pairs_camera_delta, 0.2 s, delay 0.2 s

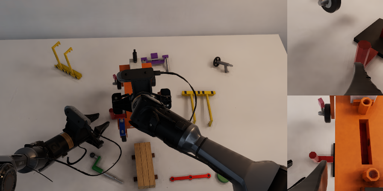R -9 7 725, -8 -13 99, 99 -9 7, 99. L -137 81 837, 59 -35 73, 76 55 -34, 39. Camera 813, 0 -54 -84

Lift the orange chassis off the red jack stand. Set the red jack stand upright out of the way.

R: position x=+0 y=+1 z=+4 rotation rx=+0.3 ry=+0.8 rz=+0.0 grip=+1 | L: position x=-3 y=-1 z=+2 rotation rx=+0.2 ry=+0.2 rz=-1.0 grip=+1
